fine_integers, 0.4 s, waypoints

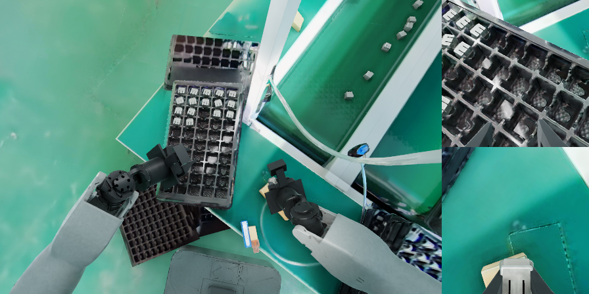R 501 -65 84, 42 27 -86, 54 -84 0, 17. L 517 178 188, 55 -55 -63, -77 -63 -12, 32. Camera 404 68 918, 20 5 -98, 19 -98 -1
50089,-6522,8352,-27779,-8182,-7538,1726,51669,17848,18785,23340,-11871,11917,3221

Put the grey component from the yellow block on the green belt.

60259,-5118,5803,-29377,-4275,-9535,1079,55646,19015,20885,21683,-17205,9297,3178
